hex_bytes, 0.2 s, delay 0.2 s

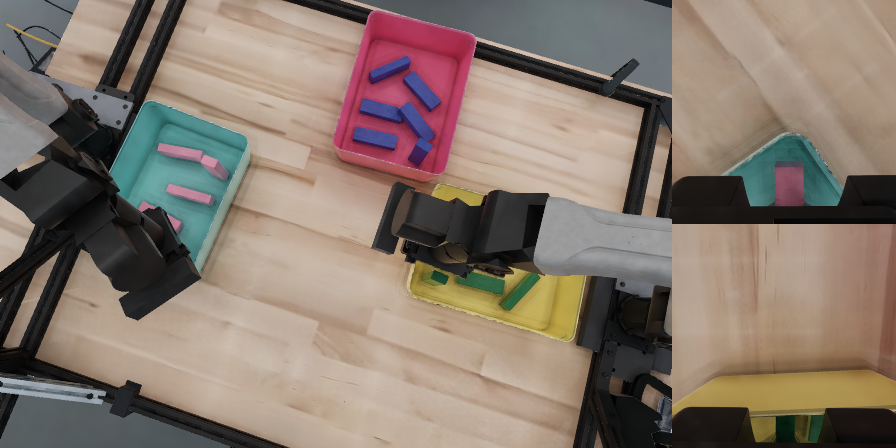R 182 674 64, -14 99 5, 33 -1 94, 12. L -261 669 84, 16 95 -25, -82 -1 -57, 20. Camera 710, 0 99 17, 100 0 0

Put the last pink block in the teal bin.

81D8037C180083280A9D78048017FD7ED80D80682B
